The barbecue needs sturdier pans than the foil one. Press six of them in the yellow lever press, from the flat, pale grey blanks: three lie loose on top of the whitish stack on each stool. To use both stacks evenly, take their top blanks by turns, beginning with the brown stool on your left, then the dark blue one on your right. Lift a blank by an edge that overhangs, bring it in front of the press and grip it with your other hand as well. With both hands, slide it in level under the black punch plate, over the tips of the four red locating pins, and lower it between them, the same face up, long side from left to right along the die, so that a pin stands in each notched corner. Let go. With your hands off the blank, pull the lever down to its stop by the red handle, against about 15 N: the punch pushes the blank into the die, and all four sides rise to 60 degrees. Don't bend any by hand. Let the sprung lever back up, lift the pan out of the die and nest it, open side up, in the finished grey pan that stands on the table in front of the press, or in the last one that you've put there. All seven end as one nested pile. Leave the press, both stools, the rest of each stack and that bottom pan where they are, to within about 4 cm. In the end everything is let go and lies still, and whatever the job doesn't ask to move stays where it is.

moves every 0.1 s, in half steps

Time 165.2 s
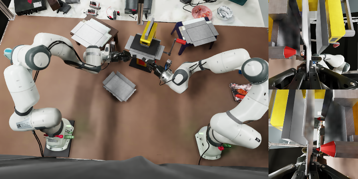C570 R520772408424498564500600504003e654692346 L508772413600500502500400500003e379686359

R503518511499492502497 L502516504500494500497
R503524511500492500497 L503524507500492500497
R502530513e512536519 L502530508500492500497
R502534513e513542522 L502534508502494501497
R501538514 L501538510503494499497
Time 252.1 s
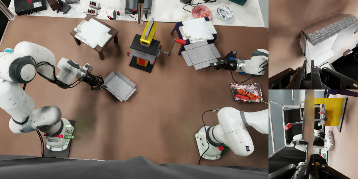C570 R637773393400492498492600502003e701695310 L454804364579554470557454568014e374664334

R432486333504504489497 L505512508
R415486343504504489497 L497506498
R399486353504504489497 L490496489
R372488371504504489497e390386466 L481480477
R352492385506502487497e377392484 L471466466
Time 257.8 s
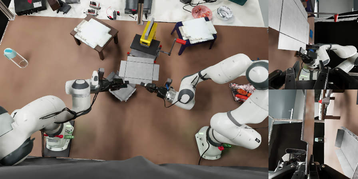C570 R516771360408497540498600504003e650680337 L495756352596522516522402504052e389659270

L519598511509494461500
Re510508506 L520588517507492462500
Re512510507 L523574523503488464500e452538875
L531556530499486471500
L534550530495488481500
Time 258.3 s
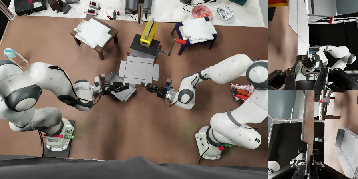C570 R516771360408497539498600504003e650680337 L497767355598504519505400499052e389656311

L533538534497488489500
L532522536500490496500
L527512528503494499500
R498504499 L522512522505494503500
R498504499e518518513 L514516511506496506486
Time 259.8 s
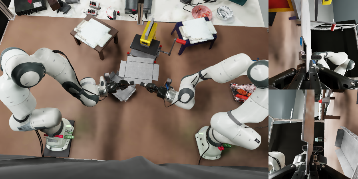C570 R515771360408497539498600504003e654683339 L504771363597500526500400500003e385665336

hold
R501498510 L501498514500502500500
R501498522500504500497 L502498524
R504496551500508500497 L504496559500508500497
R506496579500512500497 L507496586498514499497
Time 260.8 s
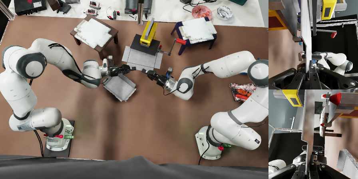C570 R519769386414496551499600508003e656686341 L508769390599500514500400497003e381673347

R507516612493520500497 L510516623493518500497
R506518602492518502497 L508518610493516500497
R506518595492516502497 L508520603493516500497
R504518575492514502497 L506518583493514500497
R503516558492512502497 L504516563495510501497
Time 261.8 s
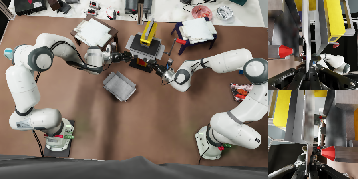C570 R521771407420496560500600506003e656691345 L511771413600499505499400499003e382685358

R492502498 L491504499496506502497
R492502498 L491502499
R495500497 L494500499
R498496496 L497496498
R499494497 L498494499
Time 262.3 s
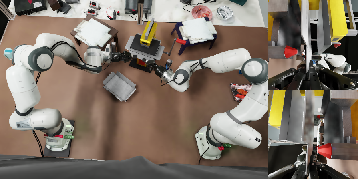C570 R520773407421497561499600504003e654691346 L509773413600501502501400501003e382685358

R502492497 L501492498
R504494498 L501492498
R502494497 L501494498
R502496497 L499496497
R502498497 L500498496
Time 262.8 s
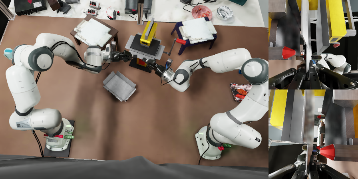C570 R520772407420497560500600504003e653690345 L510772413600500502500400500003e382685358

R500500496
R500500496
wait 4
R500504500 L498504499500498500497
R502506501500496500497 L499506502500496500497
R502512504 L501512503
R504518505 L501518503
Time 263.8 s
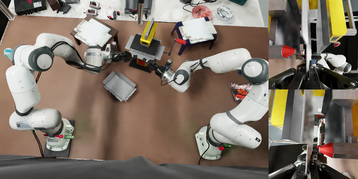C570 R520772407420497561499600504003e653689345 L510772412600500502500400500003e383685358

R504526505 L501526503
R503530507 L501530505
R505534508 L501534505501494498497
R504536509 L502536508501494498497
R504534512 L501534510501494498497
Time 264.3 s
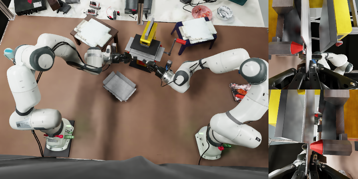C570 R520775405420498559500600504003e652690345 L510775411600501501501400501003e383686358

R503532514 L502532513501494498497
R504528516e522544522 L502526515502494497497
R504526516e522544522 L502524515501494498497
R503524514500500500532 L502524515501494498532
R503524514500500500532 L503522514503494499532
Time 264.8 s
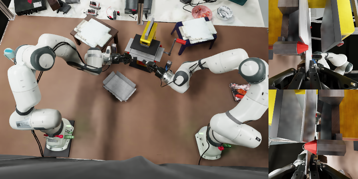C570 R520776406419497559499600504010e652692346 L509777411600501502501400501009e383687359

R504522512501500498530 L503520514503494499531
R505522515501500498521 L509514508502496497521
R506524513498502499512 L512508507502496497512
R507524511 L510502506
R506522506 L510498503
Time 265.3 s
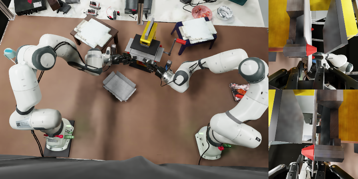C570 R521777407420496559499600505035e653694348 L509780413600500504500400500036e383689361

R502518501 L506494501
R499510497 L503494499
R498502496
R498496496
R498494496
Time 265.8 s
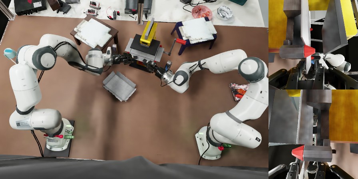C570 R521780408420497560499600504035e654697349 L511779413600500504500400500036e384689361

R498492496 L496502500
R499492497 L496502500
R501494498 L496502500
R503496499
R503498499
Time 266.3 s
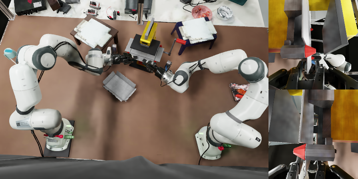C570 R520780407420497559499600504035e654697349 L510780413600500504500400500036e383689361

R503498499
hold
hold
hold
L499500497
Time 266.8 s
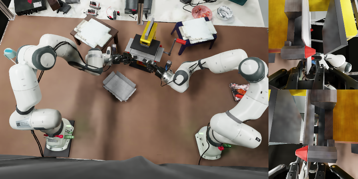C570 R521779408420497559500600505035e654696349 L510780413600500504500400500036e383689361

L499500497
hold
hold
hold
hold
hold
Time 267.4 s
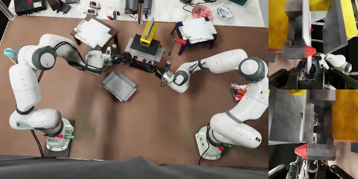C570 R521779407419497559500600504035e654696348 L510780413600500504500400500036e383689361

hold
R501500491500498500500 L492498490
R501500482500496500500 L485498482
R500498458500492500506 L471496464
R498496438502486501506 L458492449
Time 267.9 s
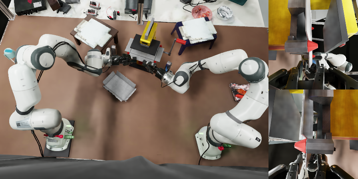C570 R520780404418499558500600503039e654695348 L508781410600501504501400501036e382688360

R506486431502486501509 L456486450496500502504
R514474434503486502500 L456478457493500503500
R536452447503490502510 L461466479482502510500
R556434454505492503505 L467458497470502515500
R585408460505496503512 L469450509455498524492
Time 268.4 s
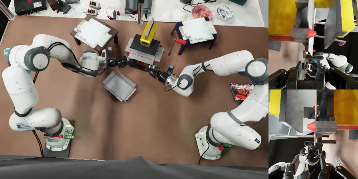C570 R525775394416498554499600502051e659689341 L501779406600506504506401511038e379681355

R607392457504498500507e545370359 L468446514444494534492
R630384471503500499510e536354323 L465442512437488539489
R643388479502502497506 L461436507433482541500
R649398496501504494500 L460438501437478539500
R649406513501506491500 L458440496441476537500
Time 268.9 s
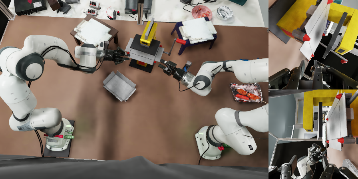C570 R549756392418498557498600500061e671670315 L496770411595530508523416549026e381668340

R649400527501508494500 L463448492449478530500
R648384540504512500500 L467456492455480524500
R639370544508512507500 L477468491466486517500
R630356543511512509500 L485478491477490512500
R610360543513508510500 L492488493486496508500
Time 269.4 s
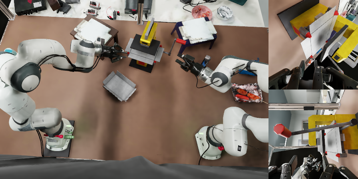C570 R575746398423507563504600494061e683668290 L491763410589544510525432569026e383661328

R595366548514506511500 L498492492491500504500
R571384564514504511494 L501494494493502503500
R552402576515502509494 L503494495
R532420571515500507494 L504492498
R522436565514500504500 L504492498
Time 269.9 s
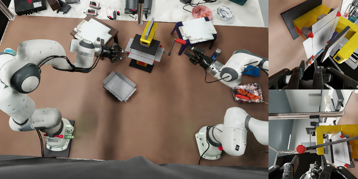C570 R586737406425504566501600494055e691674284 L490763410589545509526434571026e383660327

R511444548512498503500 L505490499
R508448537512498503500 L504490500
R507450530512500503500 L506492501
R509450528512500503500e510508503 L506494501
R511452528512500503500 L507496500
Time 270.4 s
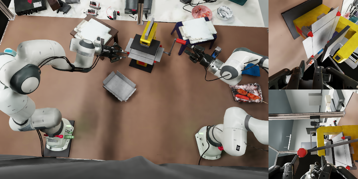C570 R586736408424504565501600495054e691674286 L490762410588546509527435571026e384660326

R511452528512500503500 L504498500
R507456523512500503500
R503466514510500503500
R500478504505498503500
R498488499
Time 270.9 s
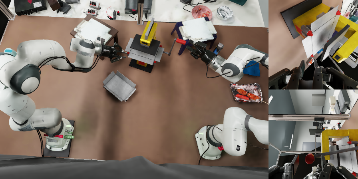C570 R587730412424501566501600499054e692674286 L490762409589546508527435571026e384660326

R499494497
R500498496
R500502496
R500504496
R499506497
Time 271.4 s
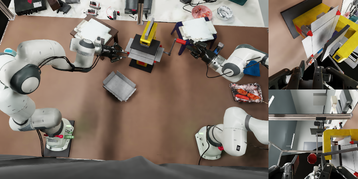C570 R587729411424499565499600500054e693675286 L490762409589546508527435571026e384660326

R499506497
R499506497
R501506498
R501504498
hold
hold
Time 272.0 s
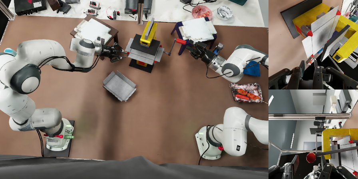C570 R587730411424500565499600500054e692675287 L491762410589545508527435571026e384660326

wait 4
R493500503
R486500508
R467500515
R448500525
R437500535500502500495
R433500541502504497495
R445500541503506495500
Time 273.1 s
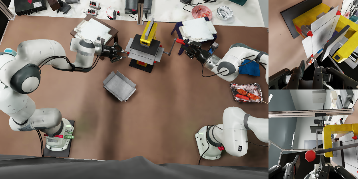C570 R578730412423499563498600498049e689673292 L491762410589545508527435571026e384660326

R458500538505506496500
R478500533505506496490
R492500528504508498490
R500500523504508498460
R501498522503508499461
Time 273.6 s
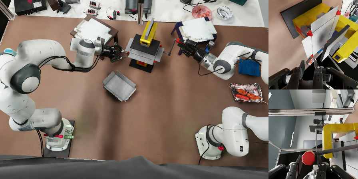C570 R574731414423500563499600499032e684670296 L491762410589545508527435571026e384660326

R500498519503506499463
R500496519503506499472
R498502508503504499476
R494504499503504499476
R485510470501500498476
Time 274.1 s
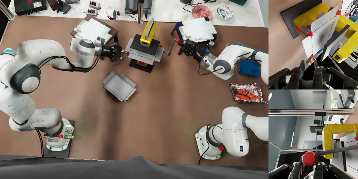C570 R574730414423500564499600499024e684670295 L491762410589545508527435571026e384660326

R477518442501496498490
R477518442
R471530424501492498490
R467540412501490498490
R460548399499488497490
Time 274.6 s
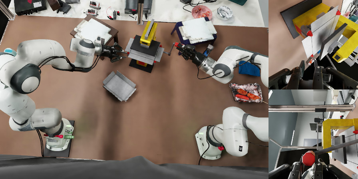C570 R572732407421499561499600501024e685670293 L491762410589545508527435571026e384660326

R457562393498486496490
R458572391498486496490
R457578393496486495490
R466568417497488493490
R469574423497488493490
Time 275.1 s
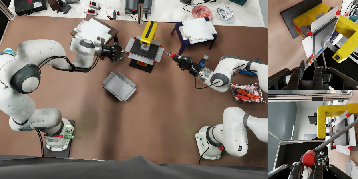C570 R566740391417499556498600500024e688672292 L491762410589545508527435571026e384660326

R472580427498488492490
R472586427498488492490
R478570447498490492490
R476590434496488488490
R470612421492486486490
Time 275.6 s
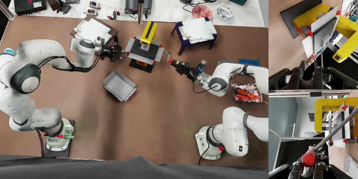C570 R564745386416496554497600502025e688673294 L491762410589545508527435571026e384660326

R467634408491482483490
R471624417490484482490e456482550
R476608434491486480490e461484542
R481614439492486479490
R479626438492484479490
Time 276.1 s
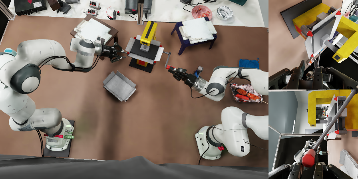C570 R561755378414496550496600501025e687674300 L491762410589545508527435571026e384660326

R477644433490482478490
R480658437489482475490
R485656447491484476490
R490630462495488478490
R495612474496490479490
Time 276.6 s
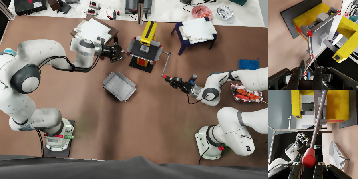C570 R558773370411500545499600498024e681676315 L491762410589545508527435571026e384660326

R498598480498492480490
R499590483497492482490
R499584486496494484490
R500578488495494485490
R502572489495496485490
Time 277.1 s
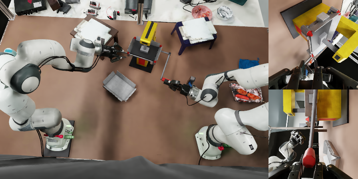C570 R557782369410503543502600498025e678679322 L491762410589545508527435571026e384660326

R501566491497496486490
R501568491495496485490
R502574489492496486490
R502580489489496484490
R503584490488498481490
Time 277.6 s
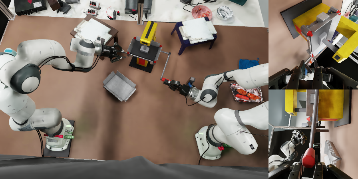C570 R557782369410499543500600502024e680682324 L491762410589545508527435571026e384660326

R503584490488498481490
R503584490486496480490e505534531
R503584490486496480490
R503584490485496479490
R503584490485496479490
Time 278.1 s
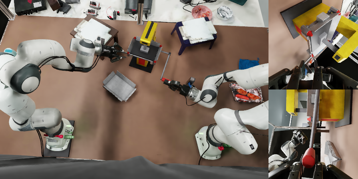C570 R557782369410498544500600503024e680683324 L491762410589545508527435571026e384660326

R503584490484496481490
R503584490485496479490
R503584490485496479490
R500500500500500500490
hold
R501498498
hold
R501496505497498501490
R503492514494496499490
R505468519493496500490
R506446525493496500490
R511408537496500500490
R513380548497504498490
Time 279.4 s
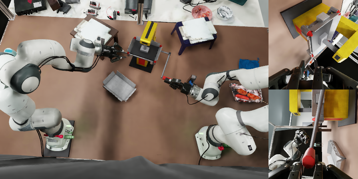C570 R558774370409498542499600501024e682679317 L491762410589545508527435571026e384660326

R523362567497512498490
R528358582497518498490
R534366598495522497490
R539370610494526499490
R546378626494526499490
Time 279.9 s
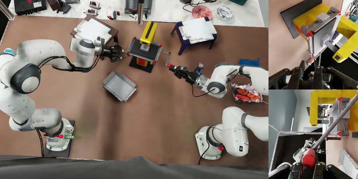C570 R562749383413498549500600503024e682669295 L490762410589545508527435571026e384660326

R552386639493528500490
R553406644493526500490
R555426641491524499490
R548450622491520499490
R542466605494518499490
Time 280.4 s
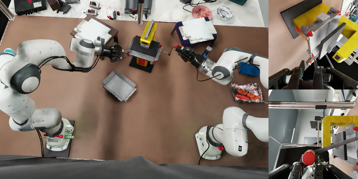C570 R571732407420498561500600502024e683669293 L490762410589545508527435571026e384660326

R532478578496514500490e468482514
R527486560496512500490
R518492539496510500490 L507506504
R514494527496508500490 L512512507497500501500
R512496519495506501490 L524524514496500502495
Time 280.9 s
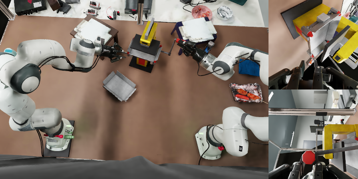C570 R574730414423499564501600502024e680667294 L490763410588546509527435571026e384661327

R510498515496506502490 L536534522493500503495
R510498515496506502529 L546538528492500502492
R510498515496506502529 L552542534489502503500
R516498508496504502535 L548536533490500501500
R520500498497502501527 L541530532490500501500
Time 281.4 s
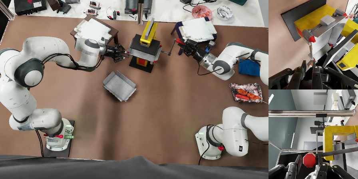C570 R575730415424499565499600501045e680667294 L495769412587548507528438573018e384665335

R536500475498502499537 L529520525493500500500
R551500454498500499528 L521512520
R549496427498498499529 L514506515
R542490406501496503520 L512502512
R522486397502494504511 L511502509
